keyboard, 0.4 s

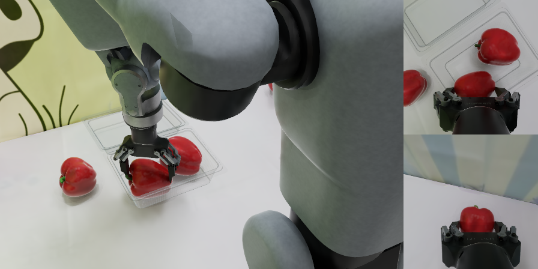R 228 718 1137, -36 83 43, 76 0 65, 74. L -112 708 731, 1 100 8, 99 0 -12, 89. Camera 761, 0 63 78, 100 0 0

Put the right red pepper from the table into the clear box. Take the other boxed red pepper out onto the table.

R> a10 r45 s10 q3 x41 L> a21 r60 s12 k1 j1 x40
